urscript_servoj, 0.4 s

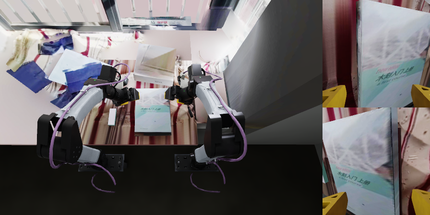R joints 5 93 61 -48 -32 11, 300 -115 92, 10 54 -84, -3 -84 -54, 65. L joints -11 90 57 -42 30 -23, 295 90 91, 14 -53 -84, 9 -83 54, 64. Camera -38 -43 863, 35 -2 -94, 0 -100 2
servoj([0.0885, 1.6203, 1.0603, -0.8374, -0.5536, 0.1956]) # right
rq_move(76) # right
servoj([-0.1894, 1.5729, 1.0005, -0.7299, 0.5189, -0.3937]) # left
rq_move(79) # left

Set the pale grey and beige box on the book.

servoj([0.0855, 1.7138, 1.1800, -0.9334, -0.5375, 0.2167]) # right
servoj([-0.1796, 1.6775, 1.1660, -0.8472, 0.4789, -0.3516]) # left
rq_move(81) # left
